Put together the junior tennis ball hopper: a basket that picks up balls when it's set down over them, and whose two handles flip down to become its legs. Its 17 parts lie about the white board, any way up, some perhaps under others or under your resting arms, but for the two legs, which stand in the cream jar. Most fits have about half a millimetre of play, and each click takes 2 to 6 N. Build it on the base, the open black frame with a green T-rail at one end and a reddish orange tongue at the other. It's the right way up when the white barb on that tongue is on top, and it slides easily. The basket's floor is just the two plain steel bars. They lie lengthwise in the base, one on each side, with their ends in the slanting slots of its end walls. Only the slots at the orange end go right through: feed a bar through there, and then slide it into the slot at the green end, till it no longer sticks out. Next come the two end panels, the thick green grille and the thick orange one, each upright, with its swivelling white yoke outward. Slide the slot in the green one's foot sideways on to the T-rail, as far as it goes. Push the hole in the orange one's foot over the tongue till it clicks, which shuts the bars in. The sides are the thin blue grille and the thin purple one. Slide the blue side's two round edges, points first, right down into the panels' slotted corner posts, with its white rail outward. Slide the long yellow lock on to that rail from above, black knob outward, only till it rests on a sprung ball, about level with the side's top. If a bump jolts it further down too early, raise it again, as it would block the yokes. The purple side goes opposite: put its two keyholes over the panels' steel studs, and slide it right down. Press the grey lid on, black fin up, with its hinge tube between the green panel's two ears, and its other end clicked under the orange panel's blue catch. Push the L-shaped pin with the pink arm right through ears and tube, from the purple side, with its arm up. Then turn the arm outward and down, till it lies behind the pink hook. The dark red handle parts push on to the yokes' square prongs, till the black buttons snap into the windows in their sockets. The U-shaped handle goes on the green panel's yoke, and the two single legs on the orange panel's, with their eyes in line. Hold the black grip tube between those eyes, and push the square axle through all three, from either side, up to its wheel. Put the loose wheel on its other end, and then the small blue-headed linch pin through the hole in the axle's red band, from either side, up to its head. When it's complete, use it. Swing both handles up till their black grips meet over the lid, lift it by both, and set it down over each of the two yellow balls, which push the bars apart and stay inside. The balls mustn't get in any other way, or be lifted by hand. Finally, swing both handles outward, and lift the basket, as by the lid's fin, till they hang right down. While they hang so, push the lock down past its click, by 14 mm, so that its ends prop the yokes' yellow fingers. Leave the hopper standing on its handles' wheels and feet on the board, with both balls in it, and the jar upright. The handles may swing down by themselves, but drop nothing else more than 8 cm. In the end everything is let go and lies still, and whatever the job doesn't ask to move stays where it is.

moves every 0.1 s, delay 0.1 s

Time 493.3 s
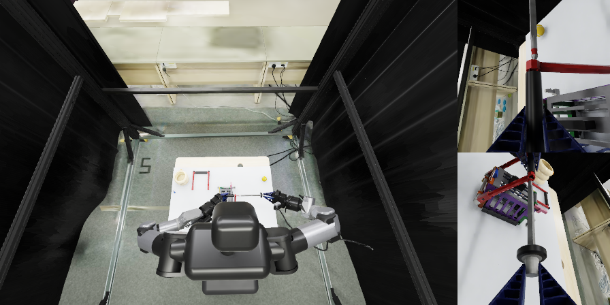C566 R562816314413539529498437578016e619726263 L504818315570544557501578438019e401759250

hold
hold
R500499502
R500499502
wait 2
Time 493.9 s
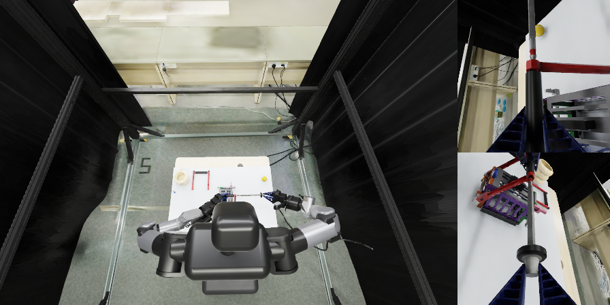C566 R562816314413539529498437578016e618726263 L504818315570544557501578438019e401759250

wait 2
R499500501
hold
R497500500
R495499500
R495499500
R496499501
